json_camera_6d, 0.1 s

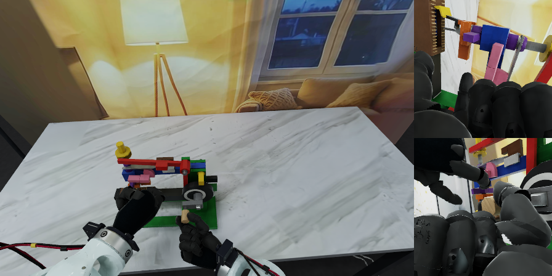R -57 202 575, -27 -92 29, 89 -36 -29, 15, tips 22 -131 198, 27 -142 195, -1 -111 118, 8 -116 107, 22 -114 97. L -176 157 585, -25 11 96, 51 -83 23, 45, tips -23 128 201, -11 173 196, -10 125 107, -2 127 93, 8 125 80. Camera 704, -2 -72 -70
{"right": {"position": [-0.057, 0.202, 0.575], "rotation": [-0.366, -0.182, -0.913, 0.890, -0.357, -0.286], "gripper": 0.015, "thumb": [0.022, -0.131, 0.198], "index": [0.027, -0.142, 0.195], "middle": [-0.001, -0.111, 0.118], "ring": [0.008, -0.116, 0.107], "little": [0.022, -0.114, 0.097]}, "left": {"position": [-0.176, 0.157, 0.585], "rotation": [-0.823, -0.547, -0.151, 0.510, -0.830, 0.225], "gripper": 0.045, "thumb": [-0.023, 0.128, 0.201], "index": [-0.011, 0.173, 0.196], "middle": [-0.010, 0.125, 0.107], "ring": [-0.002, 0.127, 0.093], "little": [0.008, 0.125, 0.080]}}

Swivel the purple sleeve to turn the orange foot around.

{"right": {"position": [-0.057, 0.202, 0.575], "rotation": [-0.365, -0.182, -0.913, 0.890, -0.355, -0.285], "gripper": 0.000, "thumb": [0.021, -0.131, 0.199], "index": [0.027, -0.143, 0.195], "middle": [-0.001, -0.111, 0.118], "ring": [0.008, -0.116, 0.107], "little": [0.022, -0.114, 0.097]}, "left": {"position": [-0.181, 0.165, 0.588], "rotation": [-0.887, -0.459, -0.059, 0.447, -0.882, 0.148], "gripper": 0.044, "thumb": [-0.023, 0.128, 0.202], "index": [-0.011, 0.174, 0.196], "middle": [-0.010, 0.125, 0.107], "ring": [-0.002, 0.127, 0.093], "little": [0.008, 0.125, 0.080]}}
